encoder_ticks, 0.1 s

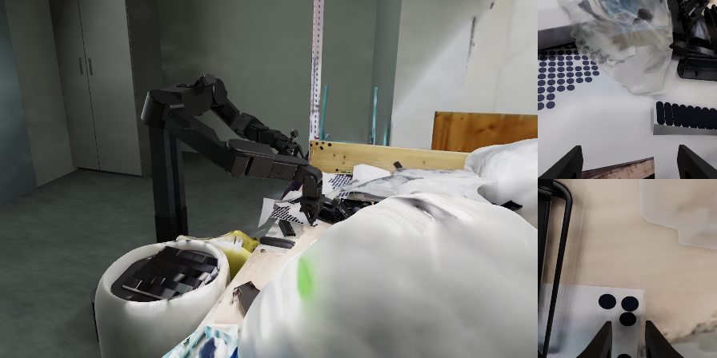R joints -68 13 88 -52 -90 -43 68, 575 -120 27, 2 1 -100, -8 -100 -1, 20. L joints 9 -53 -32 120 48 22 -33, 414 241 130, 81 -31 -50, -35 -94 2, 59. Camera 984 -1733 795, -32 88 -34, 94 34 0
1272,2193,3045,1460,1022,1559,2817,20,2146,1446,1687,3414,2598,2299,1673,59

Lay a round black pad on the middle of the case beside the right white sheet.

1273,2191,3045,1467,1024,1553,2813,20,2148,1439,1693,3417,2596,2304,1667,60
